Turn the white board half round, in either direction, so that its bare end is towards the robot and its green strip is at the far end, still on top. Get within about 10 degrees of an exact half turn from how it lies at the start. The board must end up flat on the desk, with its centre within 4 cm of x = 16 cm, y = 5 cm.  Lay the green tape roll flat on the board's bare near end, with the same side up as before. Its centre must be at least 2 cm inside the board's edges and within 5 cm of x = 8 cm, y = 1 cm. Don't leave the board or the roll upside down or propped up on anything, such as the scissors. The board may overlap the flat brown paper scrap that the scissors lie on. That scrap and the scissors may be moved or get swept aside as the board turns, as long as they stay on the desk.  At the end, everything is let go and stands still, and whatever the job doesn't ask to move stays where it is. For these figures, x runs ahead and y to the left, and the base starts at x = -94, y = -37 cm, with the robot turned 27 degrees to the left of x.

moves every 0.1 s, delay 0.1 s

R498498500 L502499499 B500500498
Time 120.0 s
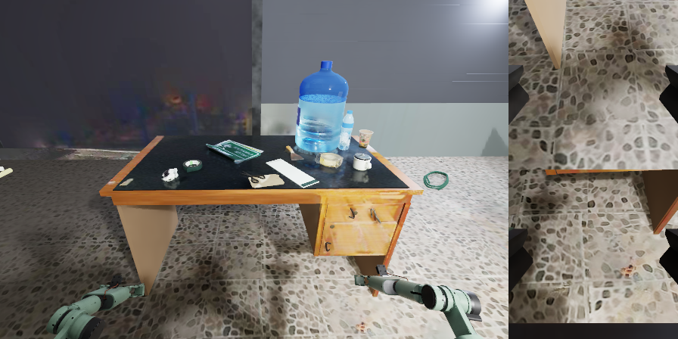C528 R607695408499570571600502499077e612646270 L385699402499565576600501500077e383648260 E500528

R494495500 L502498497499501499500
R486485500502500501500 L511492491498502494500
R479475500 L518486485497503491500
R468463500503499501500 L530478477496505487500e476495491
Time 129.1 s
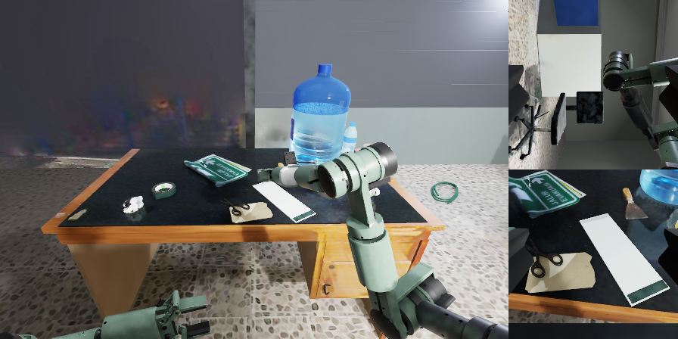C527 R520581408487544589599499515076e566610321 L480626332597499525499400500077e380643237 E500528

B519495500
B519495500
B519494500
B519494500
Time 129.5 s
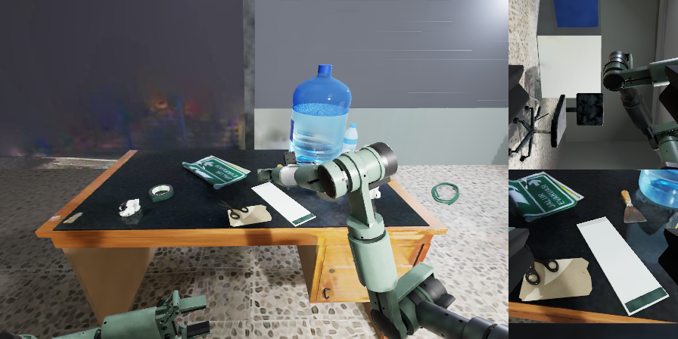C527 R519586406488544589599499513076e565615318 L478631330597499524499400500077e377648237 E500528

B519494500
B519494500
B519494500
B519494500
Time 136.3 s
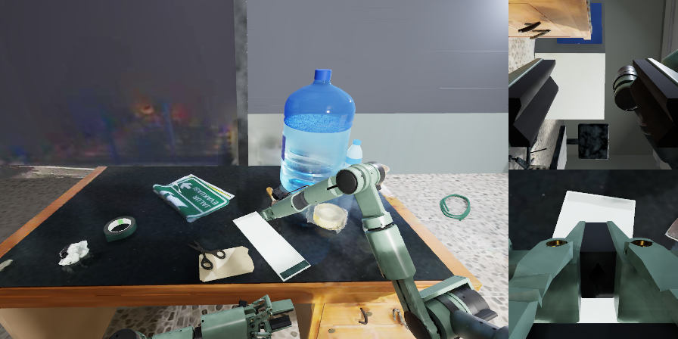C528 R509623405452568555574499567000e585621319 L524642336597499525499400500047e395650253 E500528

R490507515 Le486499509
R483512525 Le482498513
R476517534
R471520542
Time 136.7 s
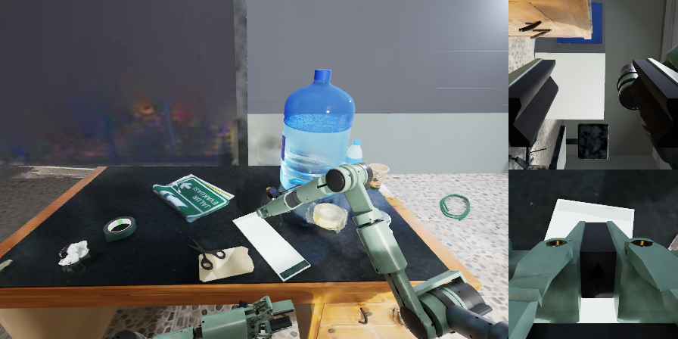C528 R503628415452568555574499567000e582617321 L524642336597499525499400501047e391650256 E500528

R471519541
R473518539 L500501500e488498510
R479513528 Le485498512
R487510517
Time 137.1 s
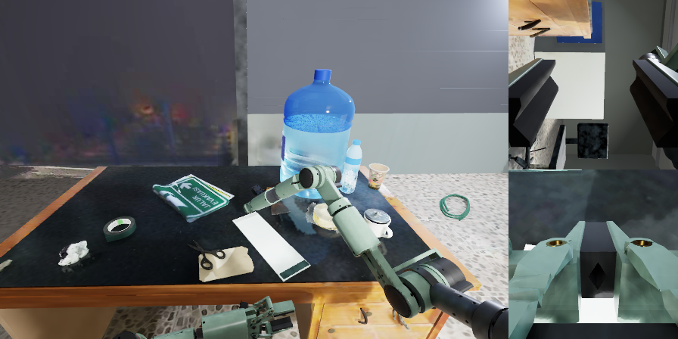C528 R492636431452568555574499567000e575609326 L524643336597500525499400501047e389649258 E500528

R494510508
R498510502
R499509500 Le492498507
R500508500 Le491498508
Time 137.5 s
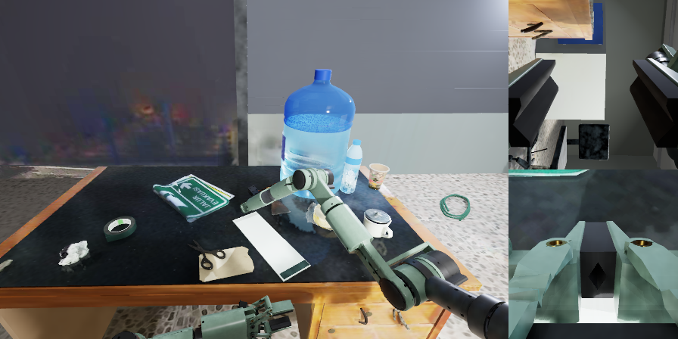C528 R490639433452568555574499567000e573607327 L524642336597499525499400501047e387649260 E500528

R500505500
R500504500
R500503500
hold
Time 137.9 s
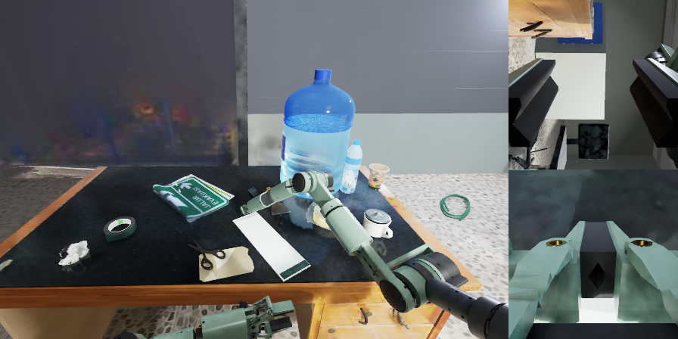C528 R490640434451568555574499567000e574608326 L524643336597499525499400501047e386649262 E500528

R502501497 Le494498506
R504501495 Le493498507
R509501492
R513501488
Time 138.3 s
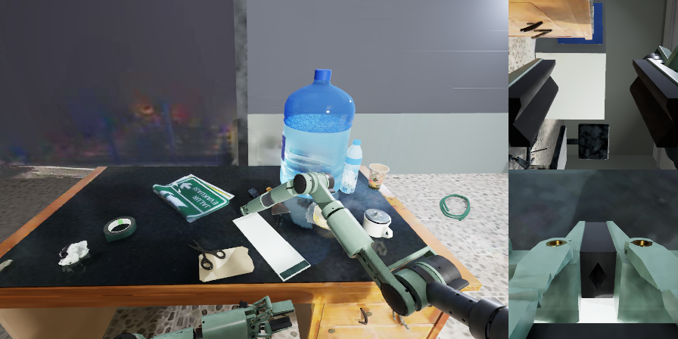C528 R491640431451568555574499568000e575610324 L524643336597499525499400501047e384648263 E500528

R515501485e507518488
R518502483e508519487
R518502482
R519502482
